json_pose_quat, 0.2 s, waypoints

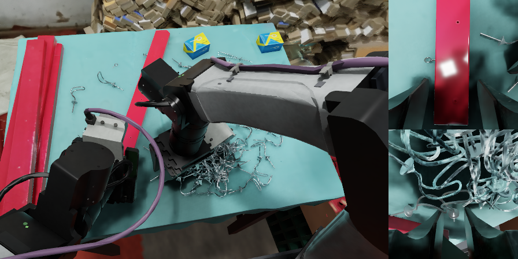R 226 -12 13, -7 11 -99, -91 -42 2, 25. L 242 78 24, 73 -27 -63, -34 -94 0, 58. Camera 51 -3 549, 43 -14 -89, -17 -98 7
{"right": {"position": [0.226, -0.012, 0.013], "rotation": [0.029, -0.839, 0.539, 0.061], "gripper": 0.025}, "left": {"position": [0.242, 0.078, 0.024], "rotation": [0.075, 0.888, -0.158, 0.425], "gripper": 0.058}}

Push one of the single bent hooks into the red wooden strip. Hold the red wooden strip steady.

{"right": {"gripper": 0.024}, "left": {"position": [0.241, 0.078, 0.023], "rotation": [0.076, 0.888, -0.160, 0.424], "gripper": 0.057}}
